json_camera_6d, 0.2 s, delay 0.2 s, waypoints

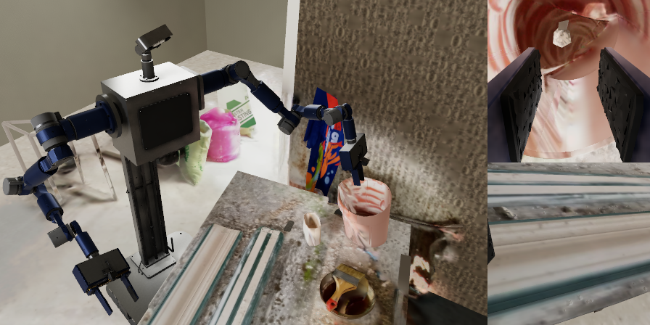R -380 441 1341, 60 73 -33, -64 20 -74, 86. L 462 70 1721, 27 87 42, -56 49 -67, 31. Base. Head 25 50. Camera 1290, 0 -83 -56
{"right": {"position": [-0.380, 0.441, 1.341], "rotation": [0.474, -0.653, -0.591, -0.645, 0.200, -0.738], "gripper": 0.086}, "left": {"position": [0.462, 0.070, 1.721], "rotation": [0.784, 0.055, -0.619, -0.560, 0.493, -0.666], "gripper": 0.031}, "base": [0.000, 0.000, 0.000], "head": [0.436, 0.872]}

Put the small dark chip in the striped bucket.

{"done": true}
